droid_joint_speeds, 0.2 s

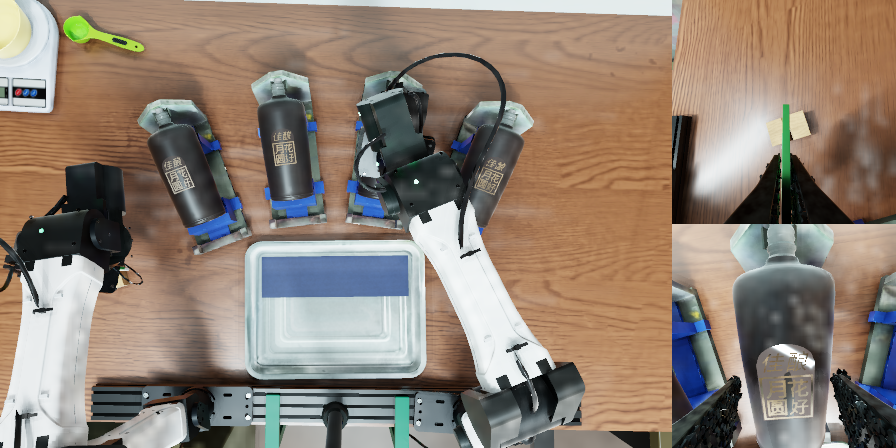R joints 25 118 103 -52 10 28, 460 -77 146, 41 -1 -91, -11 -99 -4, 58. L joints 9 97 74 -73 -36 -78, 258 394 149, -19 56 -81, 97 1 -23, 4. Camera 301 6 851, 4 0 -100, 3 -100 0

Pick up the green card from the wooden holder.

[0.00, -0.20, 0.03, -0.04, 0.00, 0.00, 0.34, 0.12, 0.06, 0.49, -0.26, 0.73, 1.45, 1.00]
